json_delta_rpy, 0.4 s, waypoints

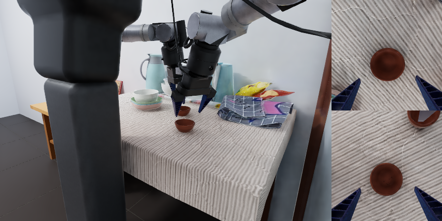R 227 -192 76, 15 38 -92, 91 -41 -2, 97. L 364 -65 74, 16 -16 -98, -58 -81 4, 98. Camera -359 -537 294, 76 58 -30, 61 -80 0

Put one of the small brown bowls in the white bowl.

{"right": {"position": {"x": -1.5, "y": 4.0, "z": -23.5}, "rotation": {"roll": -0.4, "pitch": -1.2, "yaw": 3.6}, "grip": 0.95}, "left": {"position": {"x": 7.0, "y": -6.9, "z": -26.5}, "rotation": {"roll": 1.0, "pitch": -2.1, "yaw": -4.3}}}
